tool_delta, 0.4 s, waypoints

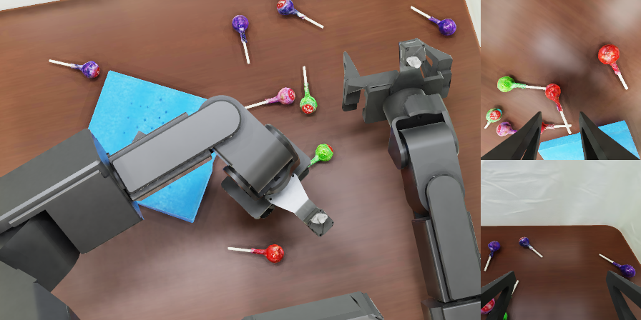R 198 943 383, -19 39 90, 98 1 20, 99. L 45 971 200, 15 99 1, -69 11 -71, 40. Camera 1055, 0 97 24, 100 0 0

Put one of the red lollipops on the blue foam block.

L493494507485497515501
